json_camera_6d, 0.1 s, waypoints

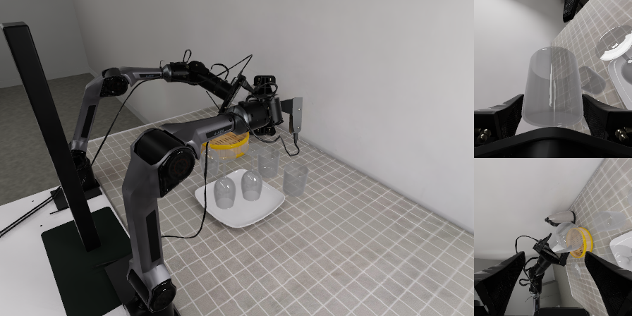R 75 -152 877, 4 -24 97, 0 97 24, 98. L 44 -168 1020, 84 53 -14, -52 85 12, 76. Camera 684, 1 -84 -54
{"right": {"position": [0.075, -0.152, 0.877], "rotation": [0.999, 0.007, -0.039, 0.003, 0.971, 0.239], "gripper": 0.098}, "left": {"position": [0.044, -0.168, 1.020], "rotation": [-0.182, 0.027, -0.983, -0.515, 0.849, 0.119], "gripper": 0.076}}

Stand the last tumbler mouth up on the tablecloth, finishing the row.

{"right": {"position": [0.077, -0.145, 0.878], "rotation": [0.996, 0.085, -0.025, -0.075, 0.962, 0.263], "gripper": 0.099}, "left": {"position": [0.046, -0.179, 0.995], "rotation": [-0.182, -0.117, -0.976, -0.490, 0.871, -0.013], "gripper": 0.071}}
